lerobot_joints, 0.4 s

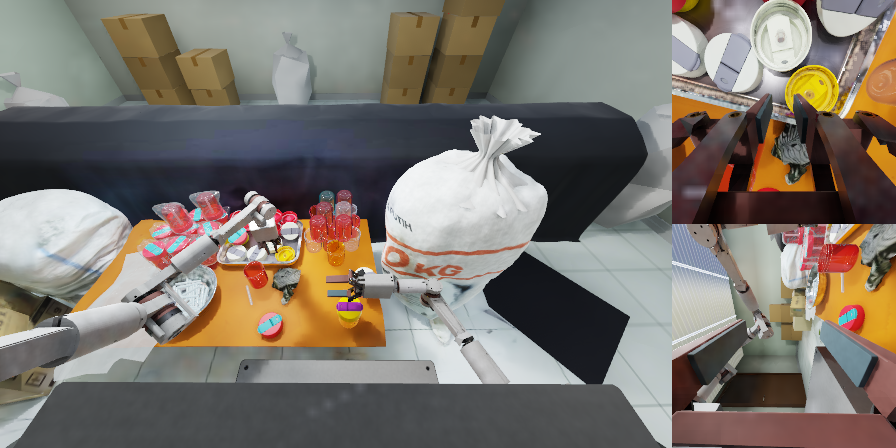R joints 111 -80 -115 -68 109 72 -6, 442 30 222, -1 100 -1, 0 -1 -100, 77. L joints -124 -84 134 -75 -20 92 -55, 679 267 83, 14 4 -99, 27 -96 0, 24. Torso joints 193. Base. Camera 115 -1 842, 68 1 -73, 0 -100 0
{"right_j1.pos": 111.4, "right_j2.pos": -80.1, "right_j3.pos": -115.0, "right_j4.pos": -68.0, "right_j5.pos": 109.0, "right_j6.pos": 71.5, "right_j7.pos": -6.0, "right_grip.pos": 99, "left_j1.pos": -123.8, "left_j2.pos": -84.2, "left_j3.pos": 134.1, "left_j4.pos": -74.6, "left_j5.pos": -19.8, "left_j6.pos": 91.8, "left_j7.pos": -55.1, "left_grip.pos": 31, "t1.pos": 192.8, "forward.pos": 0.0, "left.pos": 0.0, "turn_left.pos": 0.0}

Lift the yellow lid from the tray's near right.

{"right_j1.pos": 111.4, "right_j2.pos": -80.1, "right_j3.pos": -115.0, "right_j4.pos": -68.0, "right_j5.pos": 109.0, "right_j6.pos": 71.5, "right_j7.pos": -5.9, "right_grip.pos": 100, "left_j1.pos": -124.2, "left_j2.pos": -84.8, "left_j3.pos": 134.0, "left_j4.pos": -72.5, "left_j5.pos": -19.8, "left_j6.pos": 90.4, "left_j7.pos": -55.0, "left_grip.pos": 30, "t1.pos": 192.8, "forward.pos": 0.0, "left.pos": 0.0, "turn_left.pos": 0.0}
